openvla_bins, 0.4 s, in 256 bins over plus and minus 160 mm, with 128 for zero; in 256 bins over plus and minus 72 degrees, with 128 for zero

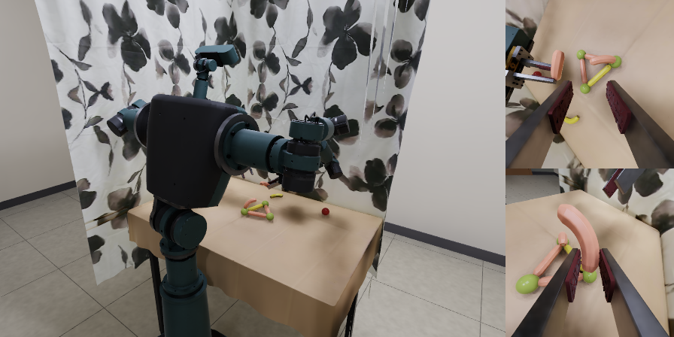R 78 72 1346, -85 42 33, 6 -54 84, 17. L -25 24 1368, 36 91 -20, -91 39 14, 33. Camera 656, 0 -94 -34

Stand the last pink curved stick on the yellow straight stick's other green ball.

128 128 128 128 128 128 9 163 131 115 127 159 111 99
